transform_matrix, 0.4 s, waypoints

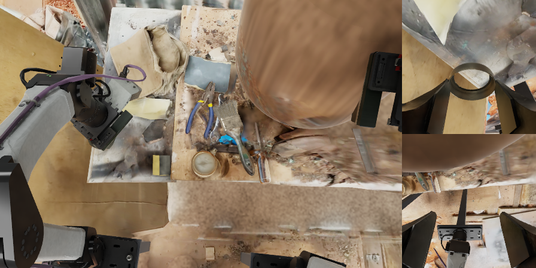R 268 -275 319, 46 0 -89, -2 -100 0, 87. L 266 255 53, 14 -10 -98, -59 -81 0, 59. Camera 55 1 778, 32 2 -95, 11 -99 1
right matrix: 0.890 -0.016 0.456 0.268 -0.016 -1.000 -0.004 -0.275 0.456 -0.004 -0.890 0.319; gripper: 0.087
left matrix: 0.799 -0.585 0.139 0.266 -0.576 -0.811 -0.105 0.255 0.174 0.004 -0.985 0.053; gripper: 0.059

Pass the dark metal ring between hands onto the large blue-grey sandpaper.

left matrix: 0.795 -0.592 0.134 0.262 -0.585 -0.806 -0.094 0.254 0.164 -0.004 -0.986 0.068; gripper: 0.018
